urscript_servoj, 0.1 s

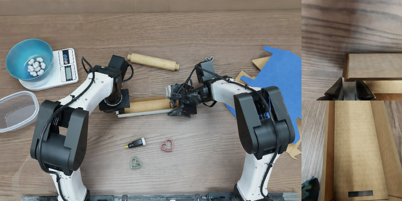R joints 15 119 63 -21 -47 -73, 341 -46 18, -3 74 -67, 100 4 0, 67. L joints -17 114 73 -51 1 -22, 329 147 26, -3 0 -100, 9 -100 0, 8. Camera 26 22 900, 36 0 -93, -2 -100 -1
servoj([0.2541, 2.0785, 1.1049, -0.3743, -0.8137, -1.2788]) # right
rq_move(68) # right
servoj([-0.2901, 1.9897, 1.2814, -0.8951, 0.0170, -0.3894]) # left
rq_move(232) # left

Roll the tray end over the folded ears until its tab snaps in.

servoj([0.2606, 2.0475, 1.1224, -0.4061, -0.8173, -1.2824]) # right
rq_move(38) # right
servoj([-0.2889, 1.9873, 1.2752, -0.8845, 0.0067, -0.3573]) # left
rq_move(254) # left
